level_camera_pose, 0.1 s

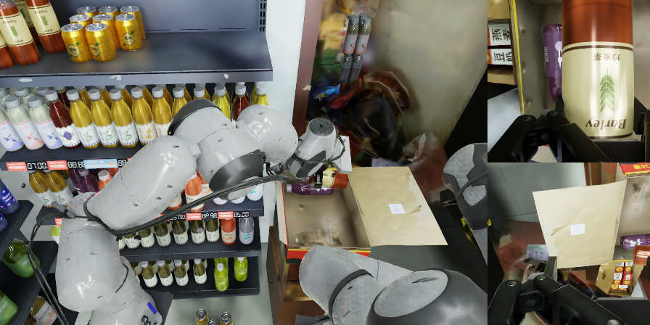R 538 620 521, 6 88 47, -99 0 12, 89. L 273 861 856, 16 93 33, -7 35 -93, 63. Camera 1022, 0 68 74, 100 0 0
R635655380506588547401500512089 L568715464516593533493535407063

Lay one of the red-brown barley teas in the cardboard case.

L572713465516592535495536407024
